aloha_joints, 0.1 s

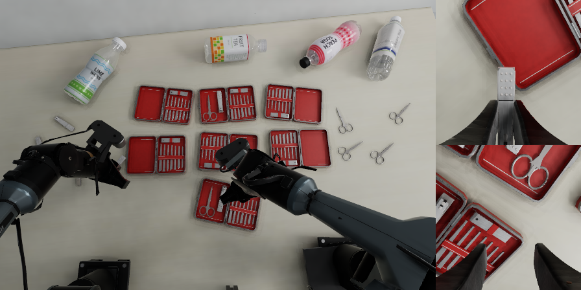R joints 49 103 -60 -2 59 27, 199 -89 72, -3 -11 -99, 40 -91 9, 42. L joints 0 95 -47 -5 42 36, 280 262 66, 8 -8 -99, -62 -78 1, 13. Camera 156 -4 702, 24 -1 -97, -9 -100 -1
[0.005, 1.658, -0.817, -0.083, 0.734, 0.631, 0.13, 0.854, 1.793, -1.052, -0.040, 1.024, 0.469, 0.42]

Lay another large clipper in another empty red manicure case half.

[-0.045, 1.690, -0.850, -0.056, 0.738, 0.462, 0.00, 0.767, 1.732, -0.953, -0.108, 0.982, 0.644, 0.43]
